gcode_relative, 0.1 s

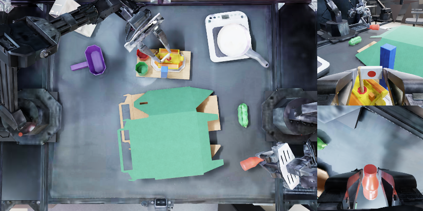R -147 -345 53, 9 41 -91, -88 -38 -26, 23. L 202 -8 107, -71 -67 -21, -68 73 -3, 38. Camera 2 4 852, 4 1 -100, 0 -100 -1

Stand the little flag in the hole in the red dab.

T1 G91 G1 X0.0 Y0.0 Z0.0 A0.0 B0.0 C0.0 S7.1
T2 G91 G1 X0.3 Y-0.6 Z-1.7 A0.0 B0.0 C0.0 S27.0
